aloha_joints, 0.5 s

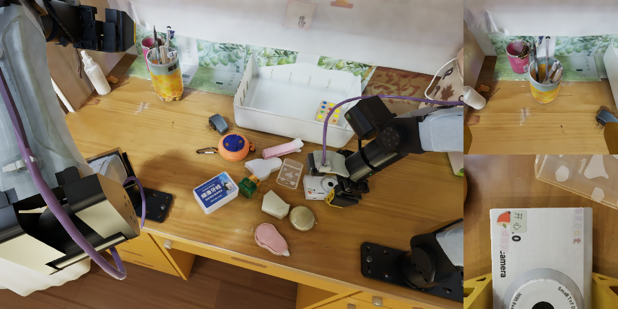R joints 36 79 33 -34 -21 -65, 144 -132 13, -8 38 -92, 97 23 1, 57. L joints 41 40 65 -65 32 24, 190 360 302, 84 2 -55, 3 -100 0, 93. Camera -198 20 560, 56 13 -82, 25 -97 1
[0.709, 0.691, 1.129, -1.138, 0.553, 0.416, 1.00, 0.637, 1.379, 0.578, -0.599, -0.367, -1.134, 0.61]

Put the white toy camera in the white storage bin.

[0.709, 0.691, 1.129, -1.138, 0.553, 0.416, 1.00, 0.643, 1.388, 0.584, -0.591, -0.385, -1.124, 0.17]
